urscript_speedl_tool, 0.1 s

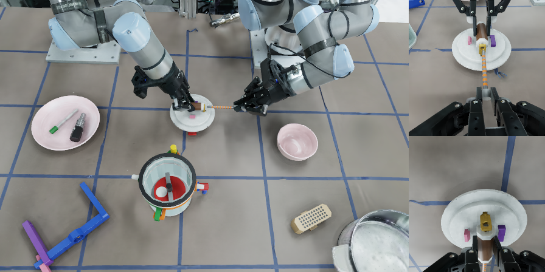R -3 722 526, 45 89 1, -2 0 100, 23. L 143 724 529, -74 67 0, -1 -1 100, 16. Camera 801, 5 86 50, 100 -5 0

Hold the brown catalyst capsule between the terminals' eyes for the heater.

speedl(in_tool([0.007, 0.004, 0.009, 0.00, 0.00, 0.00]), a=5) # right
rq_move(255) # right
speedl(in_tool([0.000, 0.000, 0.000, 0.00, 0.00, 0.00]), a=5) # left
rq_move(255) # left
